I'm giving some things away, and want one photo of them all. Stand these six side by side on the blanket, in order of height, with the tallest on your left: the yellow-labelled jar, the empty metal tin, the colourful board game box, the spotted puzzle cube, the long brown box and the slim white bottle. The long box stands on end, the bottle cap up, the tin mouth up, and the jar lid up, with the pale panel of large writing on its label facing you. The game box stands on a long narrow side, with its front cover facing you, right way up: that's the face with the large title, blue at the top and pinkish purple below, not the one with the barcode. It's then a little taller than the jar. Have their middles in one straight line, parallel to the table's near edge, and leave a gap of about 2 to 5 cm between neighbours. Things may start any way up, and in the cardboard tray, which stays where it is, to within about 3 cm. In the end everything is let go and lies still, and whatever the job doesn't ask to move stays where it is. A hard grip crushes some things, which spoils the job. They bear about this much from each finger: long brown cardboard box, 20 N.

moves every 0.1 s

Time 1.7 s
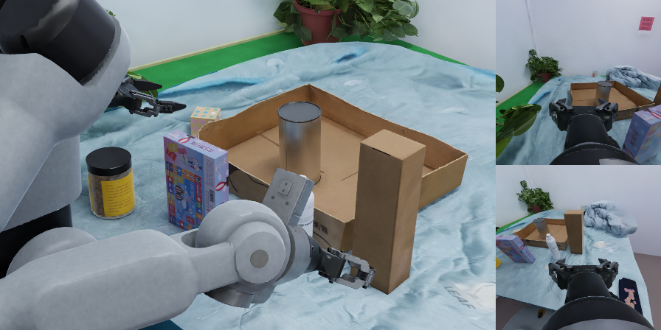C530 R532656466545560566581504442102e417617375 L471658590584521550551504414102e326629510

L495493508500506503484
L491486517499512506484
L483476532502517511489
L481472537502522515500
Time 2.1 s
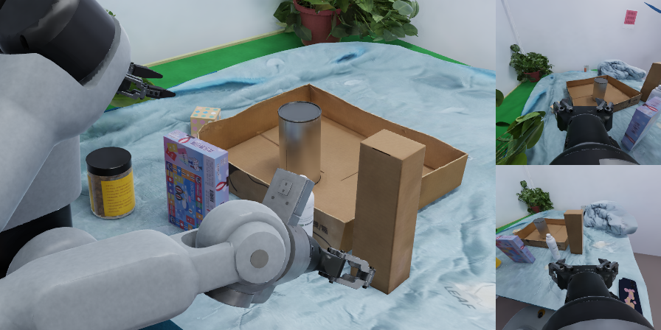C530 R532656466545560566581504442102e417617375 L466653596589533530530507405086e320623528

L481479543507518521500
L483492544512514526500e491445592
L492503535509516525500e501432593
L497509534506518523500
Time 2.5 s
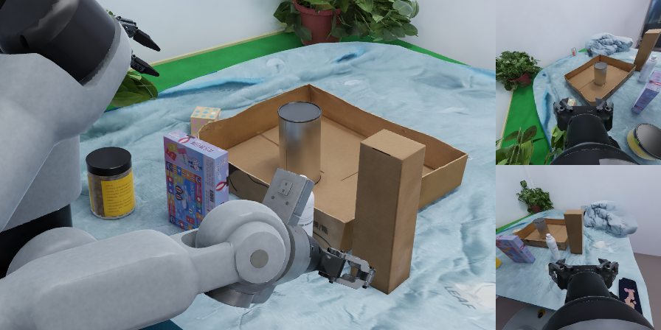C530 R532656466545560566581504442102e417617375 L459651612579560514499524403086e320599566

L499514532503517521500
L502514532502516518500
L503517529500513516500e551388560
L501519530500510516500e569381548
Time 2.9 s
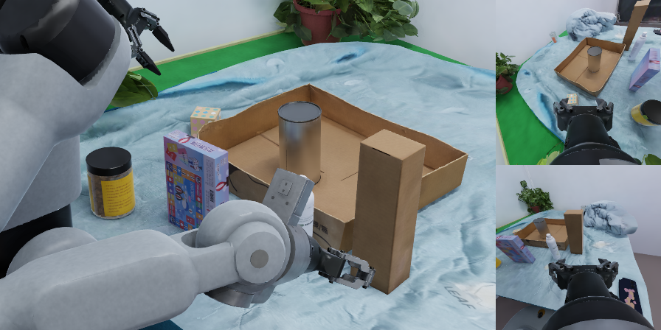C530 R532656466545560566581504442102e417617375 L461655622563577498470522407086e337564593

L505529532499505517500
L510538533497499517500
L515542533495494515500
L519542532494490513500
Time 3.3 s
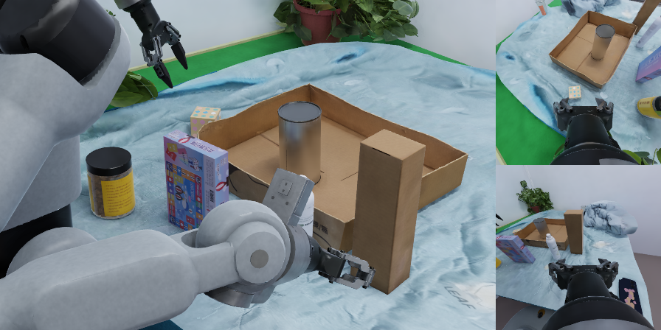C530 R532656466545560566581504442102e417617375 L466670632544589493469508405086e371543604

L515535527496491510500
L512525522497493508500
L506512513499496504500
L503503507
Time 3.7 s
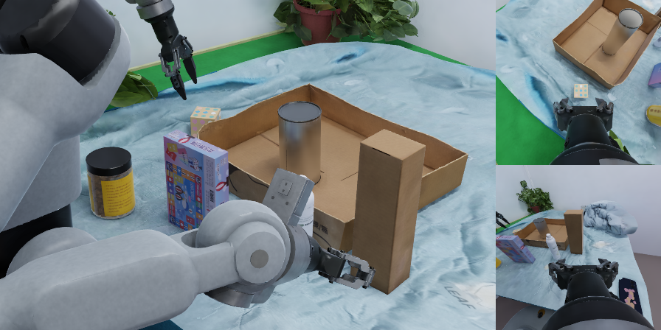C530 R532656466545560566581504442102e417617375 L469678638536593492476501403086e388547606

L500500502
hold
hold
R496493513504496496483 L506512499
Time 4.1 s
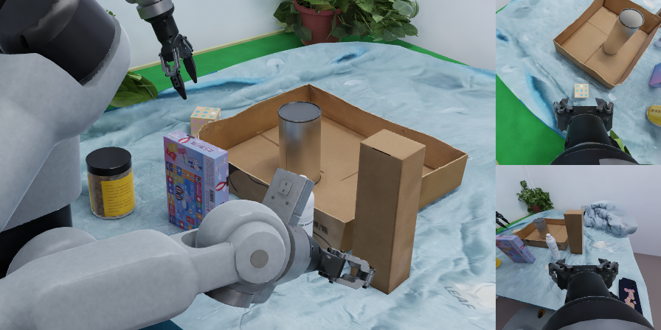C530 R532655467545559567582503443100e417617375 L470679638537593493476502403086e389547606

R492486526508491491483 L511523498500501500500
R486481539512486486488e503496495 L513533496
R483477547515483483500e510500494 L515536498
R480477551515481482500 L511531498
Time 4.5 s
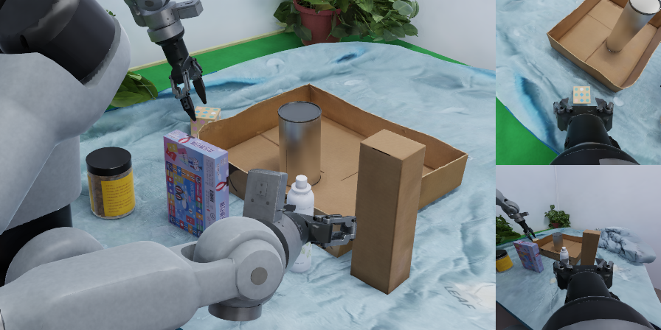C530 R525645484539535585592492461086e419618375 L474692637536593492475501403086e397555607

R481476552516479480500 L509522499
R481474553516479479500 L508514501
R483476552515480479500 L506512500
R483476550513480480500 L504506500500500500460
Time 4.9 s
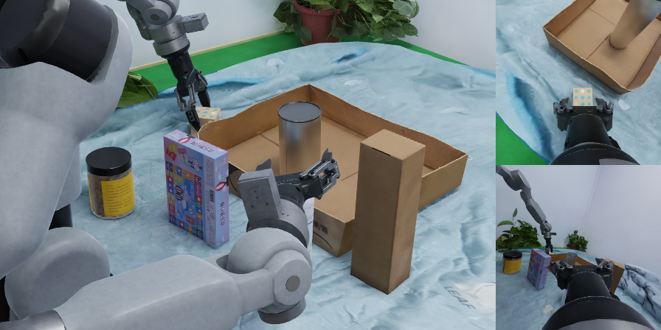C530 R516634505516504599594468486086e433629379 L477698637536593492475502403081e401559607

R485477548512482481500 L502502500500500500460
R489481538509486486500 L502500500500500500460
R492486529506489490500 L502500499500500500460
R496494515503495494500 L502495499500500500460
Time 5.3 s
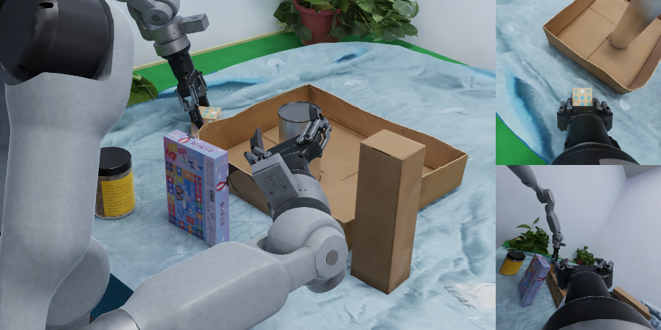C530 R512627518497491600587451498086e448638386 L477699637536593492475502403056e401559607

R499499505 L501490498500500500460
L501479499500500500460
L500472500
L500474501
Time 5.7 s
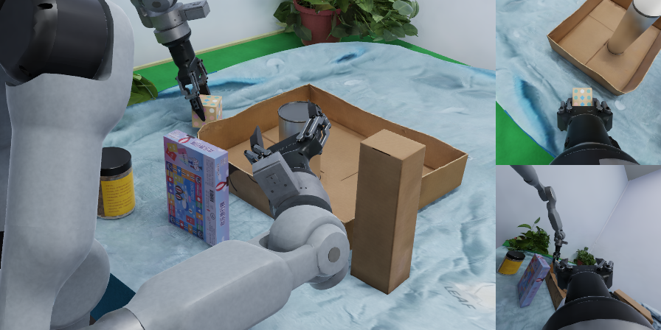C530 R512627519497491600587450498086e449639387 L478690637536593493476502403056e399555607

L500479499
L498490499
L499497500
L498500500
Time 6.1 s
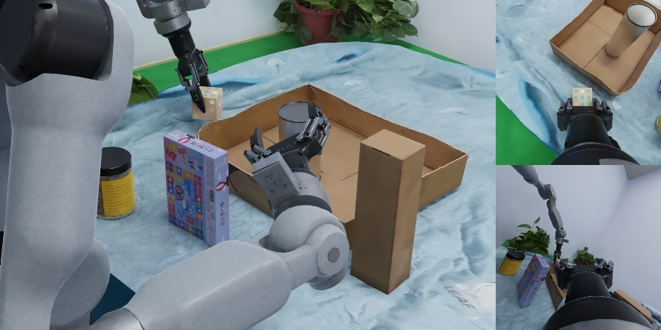C530 R511627519497491600587450498086e449639387 L478686636536593492476502403056e397551606

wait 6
L499487493497500500490
L499474486495499500490
L503463478493498499490
L505459469490498498490
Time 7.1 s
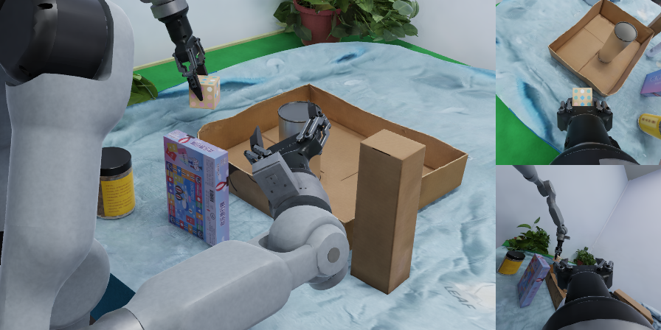C530 R511627519497491600587450498086e449639387 L477675629536592485477493403056e392546606

L512461457489500495490
L519465448488502493490
L523469440487503491490
L525471440488503490490
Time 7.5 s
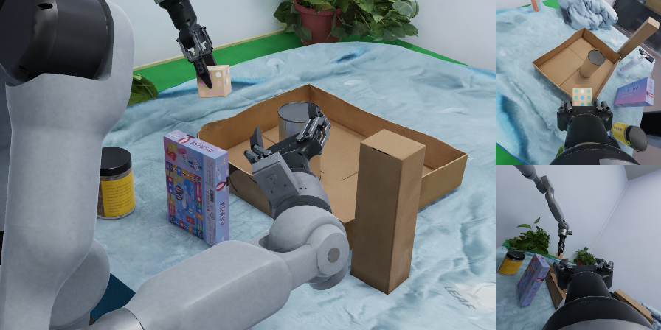C530 R511627519497491600587450498086e449639387 L484661608545584469474479406056e386543605

L525473439488503491490e497494498
L526472439488503491490e502495499
L524473440488503493490
L524473439487502493490
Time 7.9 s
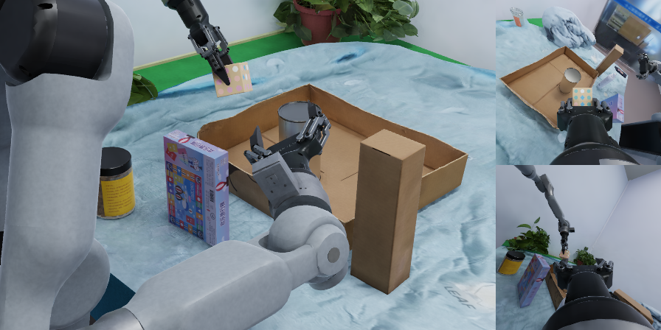C530 R511627519497491600587450498086e449639387 L495649583553571454469466411056e385542605

L524473439487501494490
L522474438486501495490
L523475438487500495490
L523476438488499494490
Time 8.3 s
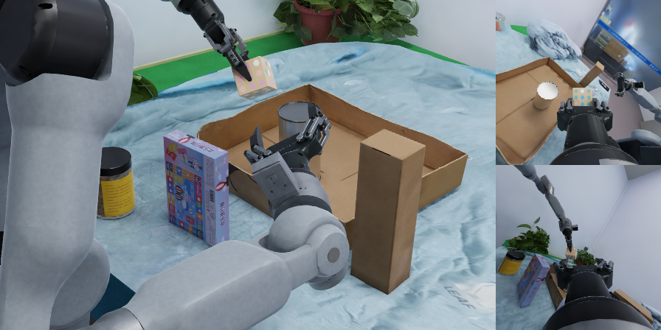C530 R511627519497491600587450498086e449639387 L505638558559556442466452419056e387543605

L521478438489500494490
L519480440490499494490
L515484452493499495490
L510488462495500496490
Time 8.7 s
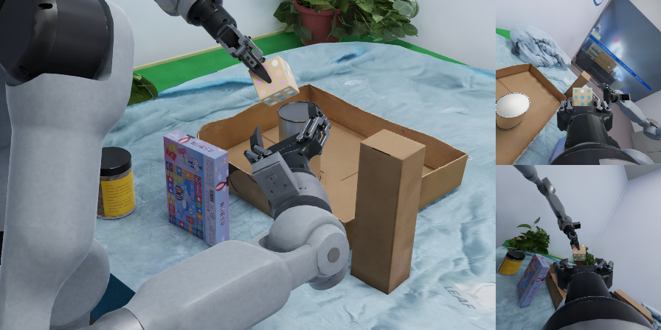C530 R511627519497491600587450498086e449639387 L513630537564544437464446424056e391545606

L506494481497500498490
L501499492
hold
L501499499
L501499499
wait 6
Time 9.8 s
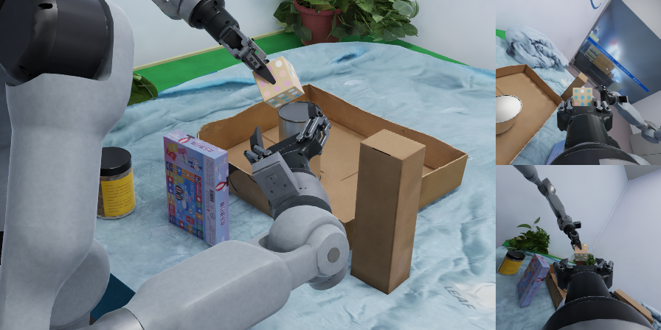C530 R511627519497491600587450498086e449639388 L514629534565542437463445425056e393546606

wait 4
R499497513500500501500
R498494527
R496490537
R496489541
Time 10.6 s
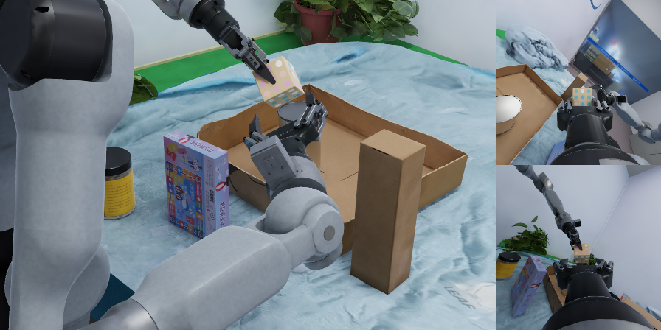C530 R511626530498492600587451498086e452643394 L514629534565542437463445425056e393546606

R497491534
R498493525
R500497518
R499497514
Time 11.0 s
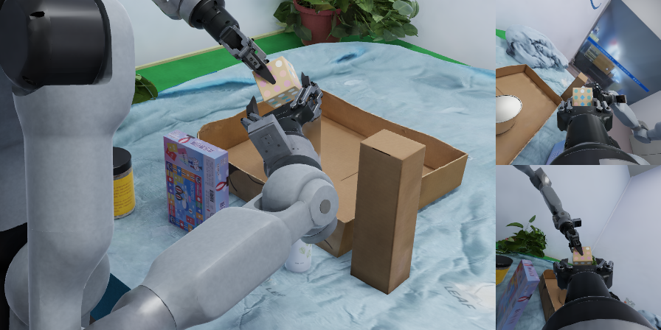C530 R510624540497491600587451498086e455647401 L514629534565542437463445425056e393546606

R500498507500500501460
R500499503500500501460e508498496
R500499501501500500460e507497494
R500500500500499500460
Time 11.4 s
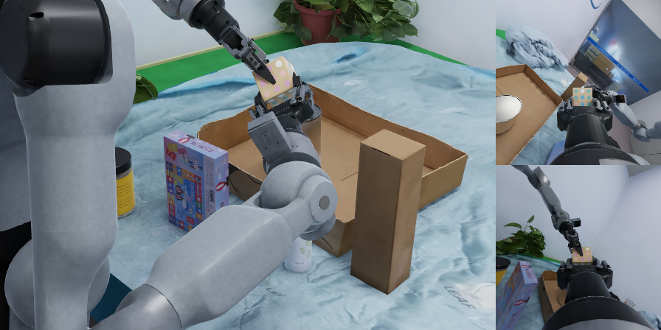C530 R510623541498491600587451498056e456647401 L514629534565542437463444425056e393546606

R500500500500499500460
R500500500500500500460
R500500500500500500460 L500500500500500500531
L500500500500500500531
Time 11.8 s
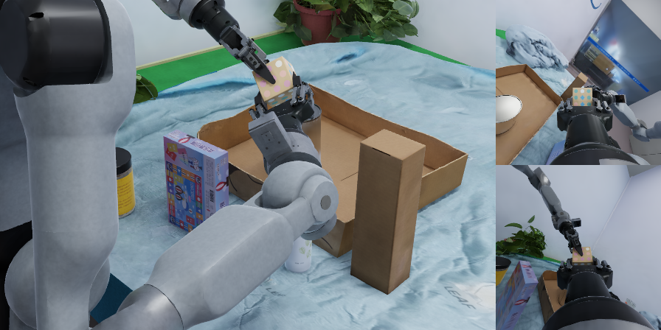C530 R510623541497491600587451498056e457647401 L514629534565542437463444425067e393546606

L500500500500500500527
L500500500500500500510
hold
hold
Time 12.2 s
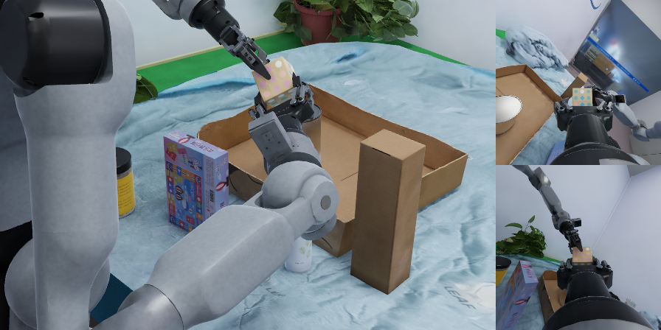C530 R510624541497491600587451498056e456646400 L514629534565542437463445425085e392546606

hold
R504506486499504505490 L491494509
R507513473497507511490 L483488517
R511522456495512516490 L471482531502500499500
R514525445494516519490 L462478536503502499500
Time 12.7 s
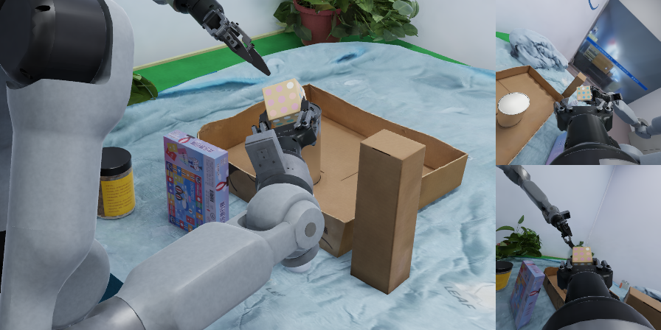C530 R515630529512496599594468488056e445641392 L505623542564542436461446425085e382544606

R516529440492518521490 L461487531509509495517
R517528440490518521490 L462499522516517491517
R518529440490519519490e461464473 L464509517519522490512
R518530441490519517490e467464476 L467514516520525489500
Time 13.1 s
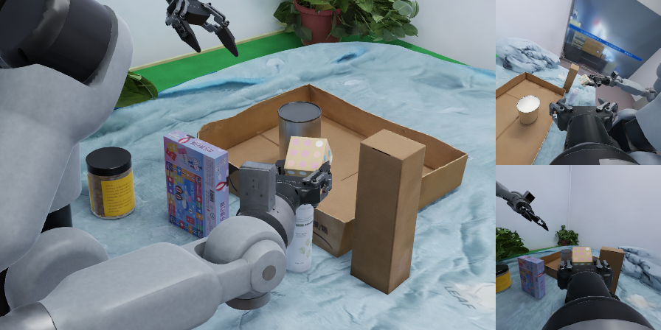C530 R523642505537516592593494464056e426628381 L488625552551550430435470431101e371543604

R517535444489517515490 L469520515520528491500
R519535445489516512490 L471523513519529492500
R519537446489516511490 L471525512518529492500
R520539448489516510490e490483491 L469528511518530493500
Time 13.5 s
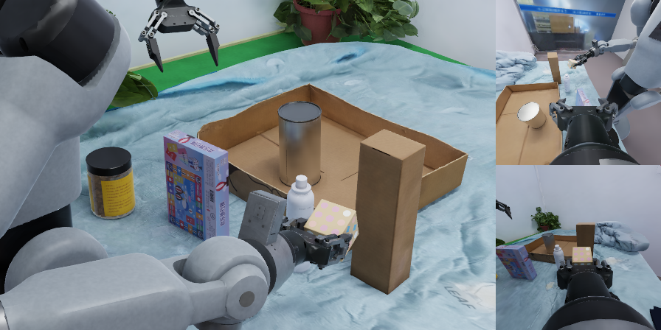C530 R532658483552538576582503442056e417620377 L475635558527565429407497462101e376540604

R519543450488515510490e500488490 L468531509518531494500
R517548452486514511490 L467532507517531494500
R517547457485513511490 L464533505516531494500
R516546462486511510490e518506495 L463534503516531495500
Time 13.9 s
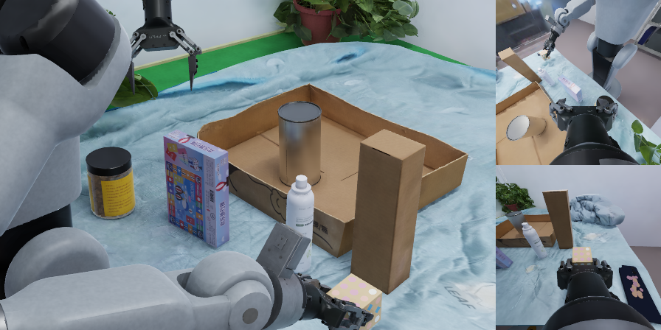C530 R540678463558561554567502426056e418618376 L462648564503582442401510510101e381538604

R512538476491506506490e518504493 L464533502516532495500
R505533489495502504490 L464530502515533496500
R501524496 L464526502514532498500
R501517499 L465524501514530499500
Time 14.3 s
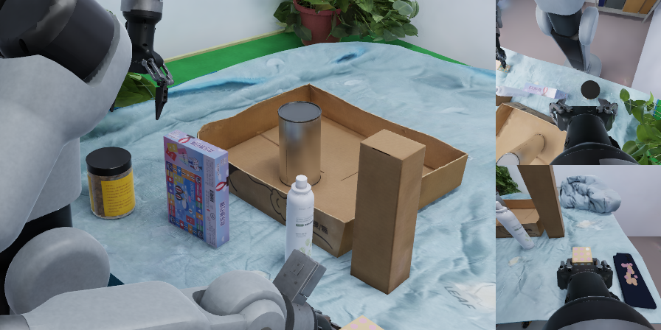C530 R542690459556567548564501423056e423620374 L450660568486593467418507556101e383537604

R501512500 L472518499511524500500e502504501
R500509500e506498495 L477513497508518501500
R500504500500500499521e506496493 L489507498504509500500
R499502500500500500521 L496502497
